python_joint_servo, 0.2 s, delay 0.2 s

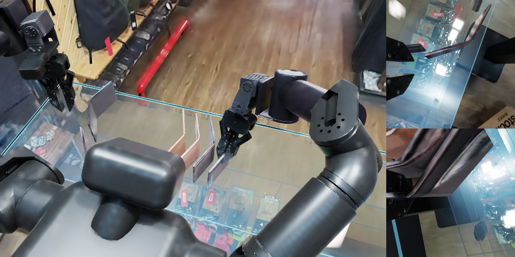R joints 53 -155 -42 -85 134 42 -74, 377 -90 78, -42 13 -90, -27 -96 -1, 5. L joints 9 110 15 -95 36 -53 -102, 315 399 169, -18 -8 -98, -43 90 0, 19. Camera -121 -193 852, 57 23 -78, 38 -93 0
right.servo_j([0.932, -2.697, -0.735, -1.488, 2.346, 0.725, -1.296])
right.gripper.move(0.005)
left.servo_j([0.162, 1.922, 0.264, -1.664, 0.625, -0.932, -1.788])
left.gripper.move(0.019)

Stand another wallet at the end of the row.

right.servo_j([0.909, -2.700, -0.735, -1.490, 2.322, 0.721, -1.319])
right.gripper.move(0.020)
left.servo_j([0.143, 1.969, 0.147, -1.699, 0.719, -0.812, -1.722])
left.gripper.move(0.034)
